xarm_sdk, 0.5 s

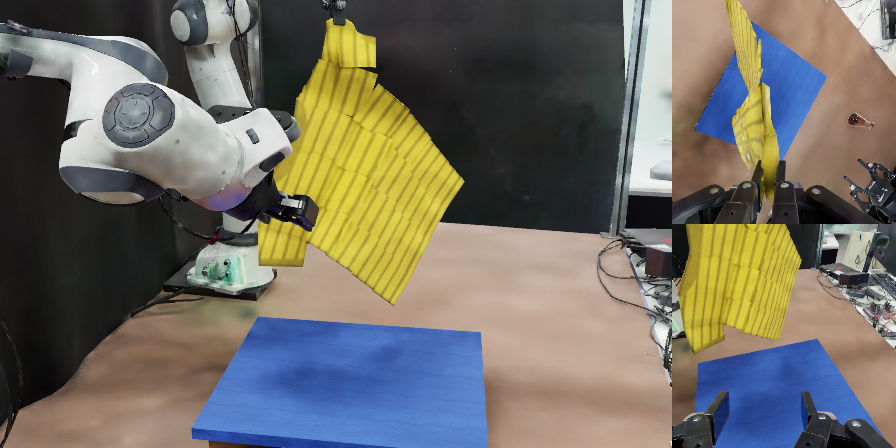R 364 -228 453, 16 82 -55, 98 -19 -1, 62. L 333 172 698, 17 -37 -91, 53 -74 40, 12. Camera 668 -1144 765, -24 92 -31, 97 25 0
right.set_servo_cartesian([363.8, -227.9, 452.5, -178.8, -57.0, 77.8])
right.set_gripper_position(598)
left.set_servo_cartesian([332.8, 172.1, 698.0, 156.1, 4.1, 33.9])
left.set_gripper_position(114)

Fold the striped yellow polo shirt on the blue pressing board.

right.set_servo_cartesian([363.7, -227.7, 452.6, -178.9, -57.0, 77.8])
left.set_servo_cartesian([333.7, 173.1, 697.9, 156.1, 3.9, 33.5])
left.set_gripper_position(2)
